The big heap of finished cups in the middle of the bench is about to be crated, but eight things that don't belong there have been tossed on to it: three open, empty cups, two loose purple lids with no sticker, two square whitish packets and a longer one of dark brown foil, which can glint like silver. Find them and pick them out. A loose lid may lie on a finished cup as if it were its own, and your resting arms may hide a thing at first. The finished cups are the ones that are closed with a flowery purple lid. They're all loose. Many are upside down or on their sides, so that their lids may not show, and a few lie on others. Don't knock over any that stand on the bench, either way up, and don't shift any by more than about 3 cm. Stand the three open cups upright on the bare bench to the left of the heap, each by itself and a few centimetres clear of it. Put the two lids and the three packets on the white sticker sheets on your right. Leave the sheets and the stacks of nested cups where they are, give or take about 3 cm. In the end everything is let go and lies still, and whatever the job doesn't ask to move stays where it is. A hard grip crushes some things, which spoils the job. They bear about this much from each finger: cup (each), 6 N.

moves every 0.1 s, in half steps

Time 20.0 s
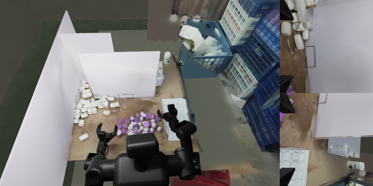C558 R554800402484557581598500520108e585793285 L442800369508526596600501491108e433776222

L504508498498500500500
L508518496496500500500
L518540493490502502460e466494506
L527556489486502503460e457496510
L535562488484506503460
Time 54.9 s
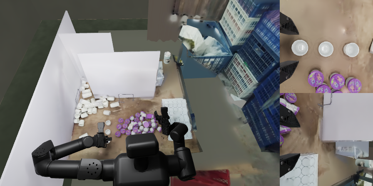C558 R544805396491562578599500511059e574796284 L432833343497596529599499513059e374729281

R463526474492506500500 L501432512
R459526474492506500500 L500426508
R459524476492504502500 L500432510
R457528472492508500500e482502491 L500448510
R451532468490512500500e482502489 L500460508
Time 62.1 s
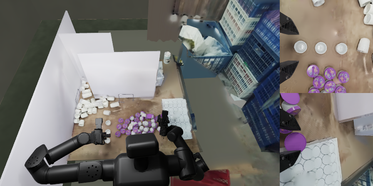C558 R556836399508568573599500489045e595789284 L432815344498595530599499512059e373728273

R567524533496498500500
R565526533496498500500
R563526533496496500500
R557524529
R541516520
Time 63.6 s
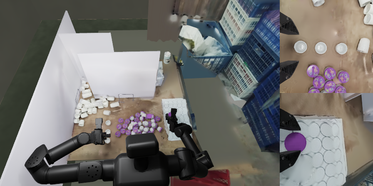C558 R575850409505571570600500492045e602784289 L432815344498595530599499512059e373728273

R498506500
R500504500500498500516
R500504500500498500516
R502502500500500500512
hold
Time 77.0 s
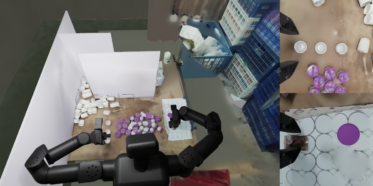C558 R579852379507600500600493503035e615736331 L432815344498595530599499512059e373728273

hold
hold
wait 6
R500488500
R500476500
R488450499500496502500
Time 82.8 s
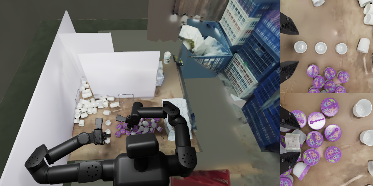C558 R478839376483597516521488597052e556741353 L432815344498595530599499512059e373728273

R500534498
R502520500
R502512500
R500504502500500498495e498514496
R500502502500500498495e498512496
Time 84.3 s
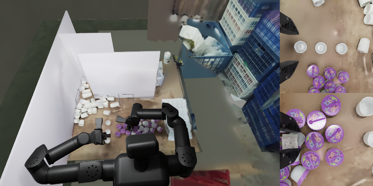C558 R478843376484597515521488597037e555744352 L432815344498595530599499512059e373728273

R500500500500500500495
R500500500500500500495
R500500500500500500495
R500500500500500500508
R500494500
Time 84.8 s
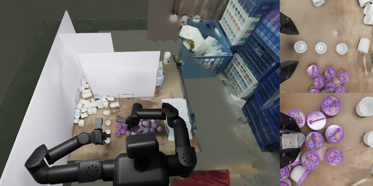C558 R479843376484597515521488597035e555744353 L432815344498595530599499512059e373728273

R500486500
R500462502
R500442502
R496440506
R498448504
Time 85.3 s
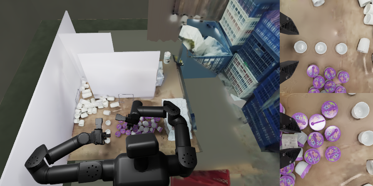C558 R479834375484598515521489597035e556740354 L432815344498595530599499512059e373728273

R500472504
R500490504
hold
hold
R508494502
R518490503
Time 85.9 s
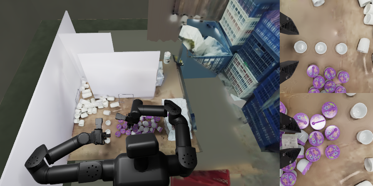C558 R480831376484597515521488597035e558738354 L432815344498595530599499512059e373728273

R536480508500504502500
R552472510498506502500
R563474517498508502500
R563476517500508502500
R567482515500508502500e566472495
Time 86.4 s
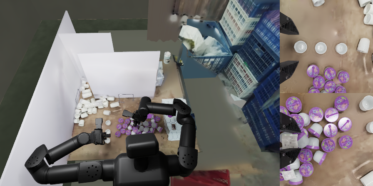C558 R492826379483597515526490596035e570735354 L432815344498595530599499512059e373728273

R567484513498506504500e566472491
R573490515498506502500
R571492517500508502500
R569494515500508502500
R569496515498508502500
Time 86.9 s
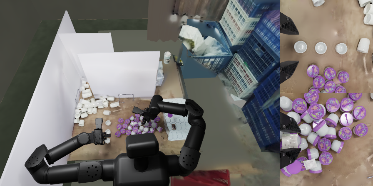C558 R510823382482597514532492594035e587731350 L432815344498595530599499512059e373728273

R569500515498508502500
R569502515500508502500
R569506513500506502500
R569510513498506502500
R569512513498508502500
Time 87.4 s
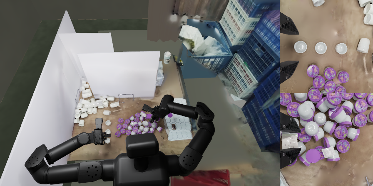C558 R529824386480597514539495592035e602730343 L432815344498595530599499512059e373728273

R569514513498508502500
R570516511498508502500
R570518511498508502500
R568522511498506502500
R568526511498506502500
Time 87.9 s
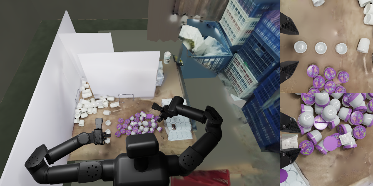C558 R545829390479597514544497590035e612729335 L432815344498595530599499512059e373728273

R570530511498508500500
R570532511498510500500
R568534511498508502500e523516471
R568536511498508502500e521518471
R564538509498508502500
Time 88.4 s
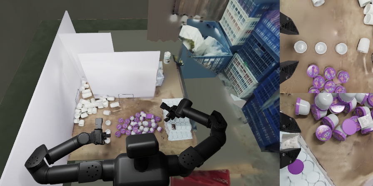C558 R562836394478597514550498587035e617732329 L432815344498595530599499512059e373728273

R560538509498508502500
R540528502
R530530501
R524532505498502500500
R528534501
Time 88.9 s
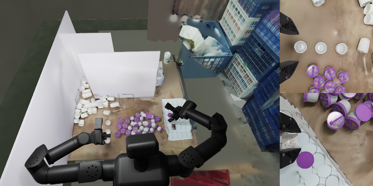C558 R571844395478597514553500585035e619734327 L432815344498595530599499512059e373728273

R516520499
R508520498
R504522498
R504524496
R504520498
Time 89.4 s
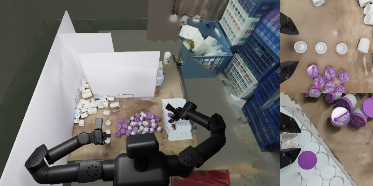C558 R573848395478597513553500585035e618736327 L432815344498595530599499512059e373728273

R504518500
R504514500
R502514498
R502516500
R502512498500502500515
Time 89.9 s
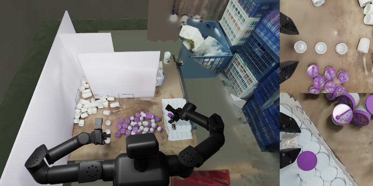C558 R573851396478597514553500585037e617737328 L432815344498595530599499512059e373728273

R502506498500502500515
R500502498500500502511
hold
hold
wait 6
R500488500
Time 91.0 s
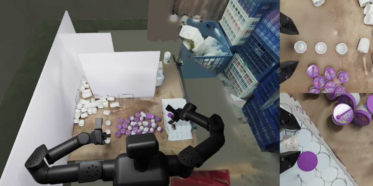C558 R573852395478596514553500585049e617737328 L432815344498595530599499512059e373728273

R500478500
R490458504
R480444505500498500500
R459450510502492500511
R443466511502490498511
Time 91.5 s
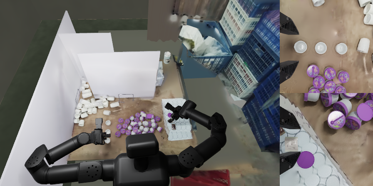C558 R570843396479597513552500586054e617734328 L432815344498595530599499512059e373728273

R430480509500488498508
R421482512500486498500
R423484512502486498500
R425484512502488498500e462512532
R427486511500488498500
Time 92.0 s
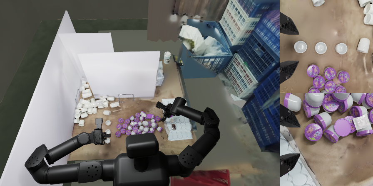C558 R552840398480597511542498591059e609735337 L432815344498595530599499512059e373728273

R422488508500488498500
R426488508500488498500
R425484510500488498500
R456488508502492498500
R462490508502494500500
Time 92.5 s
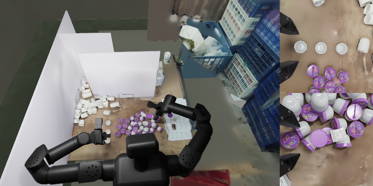C558 R537838399481598509533498594059e599736344 L432815344498595530599499512059e373728273

R462490508500494498500
R454490508500492498500
R472492507
R480494503500496500500
R480494503
